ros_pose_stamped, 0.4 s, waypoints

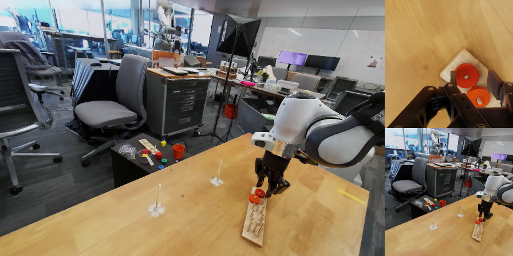R 597 -23 41, -2 -2 -100, -92 38 1, 46. Camera 447 486 466, 67 -59 -44, -61 -78 12
pose: {position: {x: 0.5973, y: -0.0230, z: 0.0406}, orientation: {x: 0.555, y: -0.832, z: 0.001, w: 0.012}}
gripper: {position: 0.0460}

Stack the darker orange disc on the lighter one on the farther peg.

pose: {position: {x: 0.6047, y: -0.0207, z: 0.0267}, orientation: {x: 0.554, y: -0.833, z: 0.005, w: 0.003}}
gripper: {position: 0.0455}
